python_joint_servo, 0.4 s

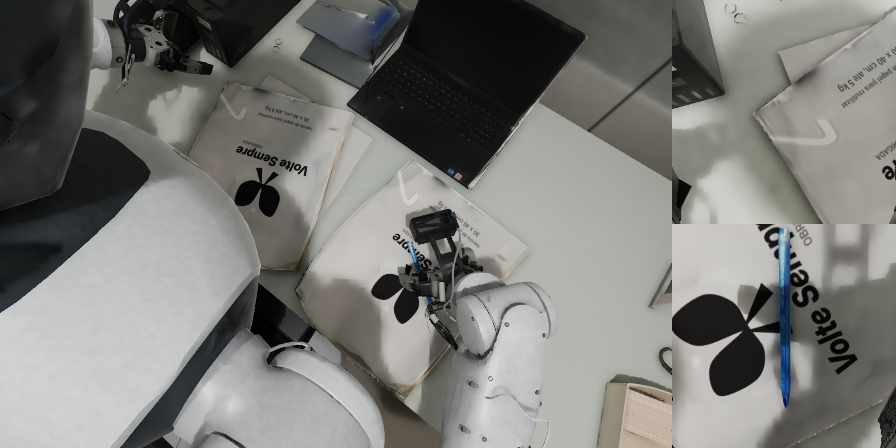R joints -106 -36 102 -126 -33 -31 71, 306 -276 126, 28 38 -88, 81 -59 0, 120. L joints 109 -81 -122 -133 53 -29 -60, 359 346 209, 79 -21 -57, -25 -97 1, 120. Camera 78 -225 843, 25 19 -95, 62 -79 0
right.servo_j([-1.853, -0.630, 1.781, -2.206, -0.579, -0.538, 1.242])
right.gripper.move(0.120)
left.servo_j([1.900, -1.412, -2.124, -2.327, 0.917, -0.500, -1.053])
left.gripper.move(0.120)

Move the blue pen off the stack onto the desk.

right.servo_j([-1.687, -0.521, 1.582, -2.200, -0.553, -0.397, 1.336])
right.gripper.move(0.067)
